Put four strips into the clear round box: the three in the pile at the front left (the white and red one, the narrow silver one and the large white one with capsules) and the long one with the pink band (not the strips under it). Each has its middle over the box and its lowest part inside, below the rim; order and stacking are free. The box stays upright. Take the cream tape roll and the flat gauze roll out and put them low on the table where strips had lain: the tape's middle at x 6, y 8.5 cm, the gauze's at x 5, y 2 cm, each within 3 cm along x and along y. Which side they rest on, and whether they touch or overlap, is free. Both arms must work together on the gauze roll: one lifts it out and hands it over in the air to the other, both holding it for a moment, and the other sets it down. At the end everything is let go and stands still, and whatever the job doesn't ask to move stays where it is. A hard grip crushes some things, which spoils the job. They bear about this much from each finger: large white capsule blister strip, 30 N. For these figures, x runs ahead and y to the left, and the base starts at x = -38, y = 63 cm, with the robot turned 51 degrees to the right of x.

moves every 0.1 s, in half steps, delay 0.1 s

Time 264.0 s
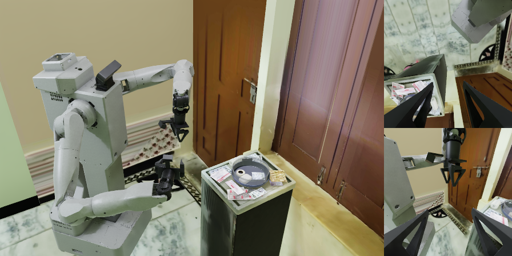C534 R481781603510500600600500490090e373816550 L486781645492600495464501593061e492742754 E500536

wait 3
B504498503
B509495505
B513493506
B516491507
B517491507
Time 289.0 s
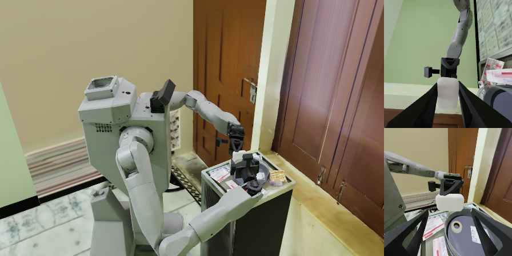C534 R563782609483500598598500517090e485818501 L558782612489498401494600499040e505795757 E494547

R498492518
R500492514
R498492512
R498494514
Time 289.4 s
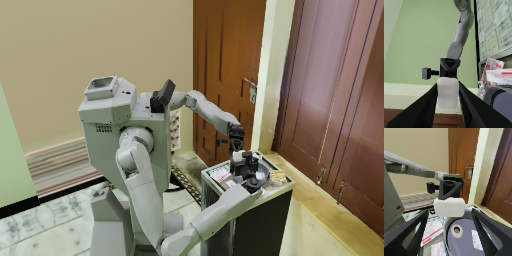C534 R563782613483500598598500517090e486819503 L558782612489498401494600499040e505795757 E494547

R498494514
R499492508502500500495
R500492502502500500495
R500494498500500500492
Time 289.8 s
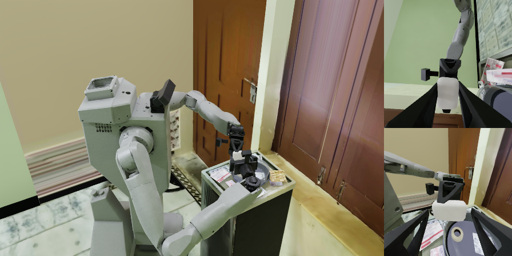C534 R562782615482499598598500518086e487819504 L558782612489498401494600499040e505795757 E494547

R502494498500500498492 L500496500
R502492498500500498492
R500494498500500500492
R500494498500500500492
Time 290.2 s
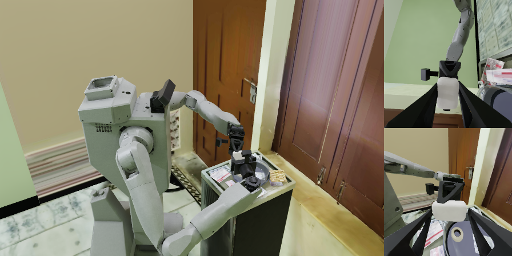C534 R562782615482499598598500518074e487819504 L558782612489498401494600499040e505795757 E494547

R500496500500500500492
R500496500500500500492
R500496500500500500492
R500496500500500500492
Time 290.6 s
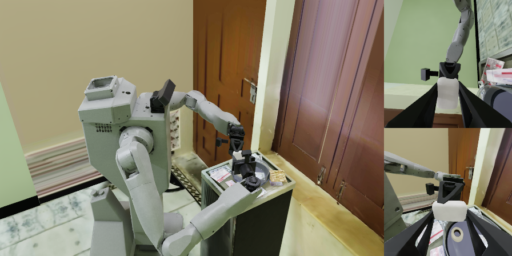C534 R562782615482499598598500518063e487819504 L558782612489498401494600499040e505795757 E494547

R500496500500500500492
R500496500500500500495
R500496500500500500495
R500496500500500500506
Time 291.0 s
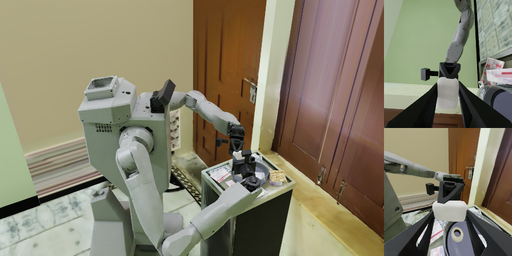C534 R562782615482499598598500518062e487819504 L558782612489498401494600499040e505795757 E494547

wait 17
L500496500
hold
hold
hold
hold
hold
hold
hold
hold
hold
hold
hold
L500496500500500500540
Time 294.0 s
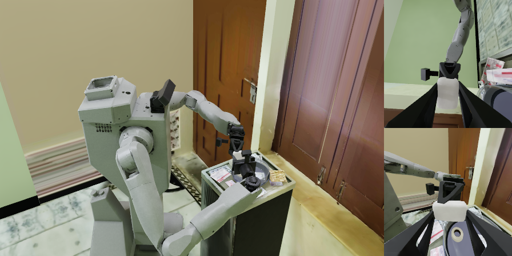C534 R562782615482499598598500518062e487819504 L558782612489498401494600499040e505795757 E494547

L500496500500500500540
L500496500500500500527
L500496500500500500507
hold
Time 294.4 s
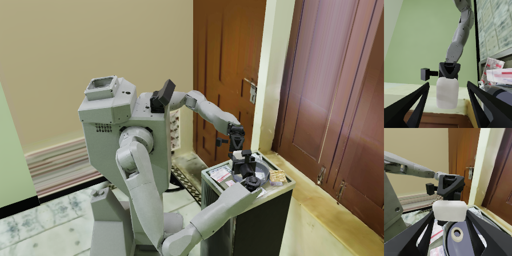C534 R562782615482499598598500518062e487819504 L558782612489498401494600499078e505794757 E494547

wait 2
R504498481 L500498516
R507500465 L502498534
R506506457491496495500 L503504536508496501500
R508514455483494492500 L500508530516490502500
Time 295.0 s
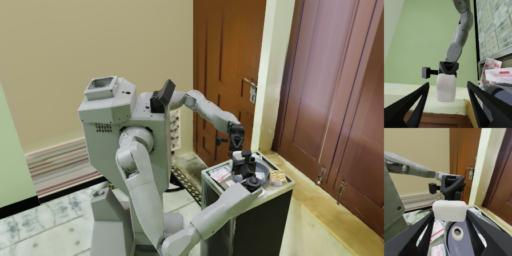C534 R562782610480501598598499520062e487817502 L558783616489500401494600500078e503793759 E494547

R505520459472492488500 L494506517527486503500
R503518463468490484500 L493504511533484504500
R503520463468488484500 L493498509534484501500
R503520465468488484500 L491498509534484501500
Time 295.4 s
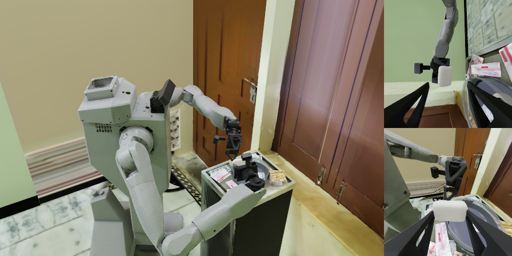C534 R562788604474524594596494528062e489810498 L557787618499521402490597521078e501787764 E494547

R503522465468490484500 L489502508535484503500
R501520464468488484500 L489504506535484503500
R501520464468488484500 L490504503535484503500
R503520465468488484500 L490502503535484503500
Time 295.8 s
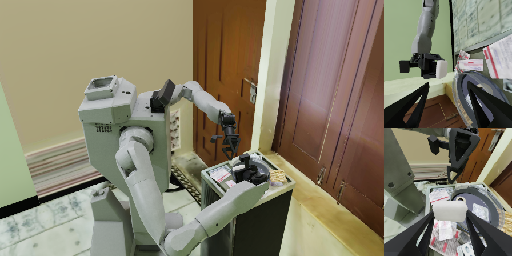C534 R561795597470548582592492538062e492802494 L555790620510547412482588544078e503781764 E494547

R501520466468488484500e513442478 L488502502535486503500
R501518466468488484500e513438478 L486500498533486502500
R505516459465488482500 L486500498533486502500
R505512459467488480500 L486502498535486503500
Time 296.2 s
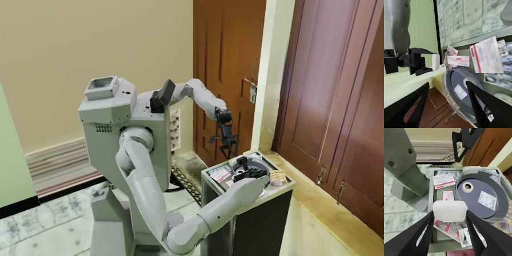C534 R561802592469566568588493547062e495794492 L553793621516565426474575560078e508777762 E494547

R501516466467488482500 L488502498535486503500
R496522468468486486500e508444485 L487498496534486501500
R498522468468486486500e508438483 L487500496534486501500e554478450
R503518459463486483500e508438483 L487500496533486502500e555476446
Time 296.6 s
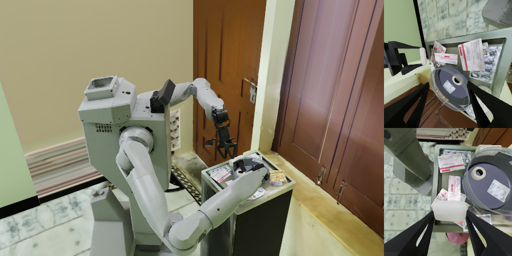C534 R560810585470584546582497557062e497786490 L550796623522585452462553576078e518772753 E494547

R509506459467488480500 L487504494533486504500
R506502467474490483500 L490504497535486503500
R500504482485494492500 L493496495534486501500
R495504495e501460490 L494498497534486501500
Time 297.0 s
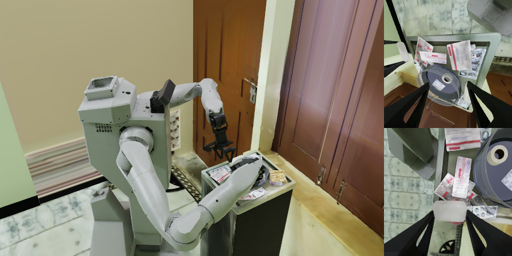C534 R562811578479594527578499563062e498779488 L547799624522595477451531582078e528766742 E494547

Re500454488 L493500495534486501500
R505486495e500454488 L495502495534484501500e544402436
R511476492 L495502495534484501500e539388432
R505486495 L498500502539482503500e536380423
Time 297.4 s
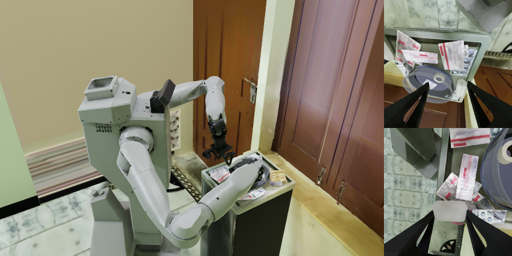C534 R562810578479594527577499563062e499775487 L545803624520598501443511581078e536755731 E494547

R498502500 L498508502528486500500e525410442
R496506501e499464492 L495520495516494498500e515446462
Re501458492 L497528496
R508482497 L498534500
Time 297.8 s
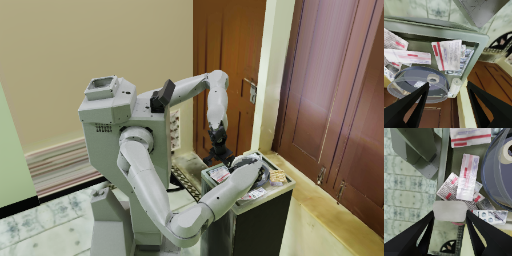C534 R560814578476594526577503564062e499773487 L545806624520597515438501578078e540744723 E494547

R510478499 L497538504
L496530501
R492512499e499470494 L498520500
R496504501e499464494 L500514500
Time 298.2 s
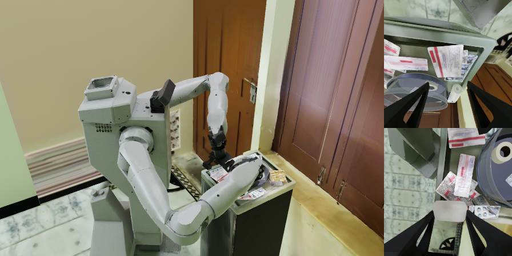C534 R561813578477594527577501563062e499769486 L545813624519597515438500578078e540747723 E494547

R506484497 L500514500e500498500
R508480501 L500514500
R496502501 L500512500
R492512499 L500510498
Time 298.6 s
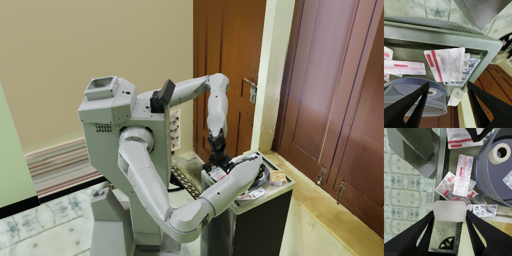C534 R562810578479594526577500563062e499766486 L545816625519597515438500578078e540748723 E494547

R496504501e499470496 L498506498
Re499470496
R506484499
R504486501
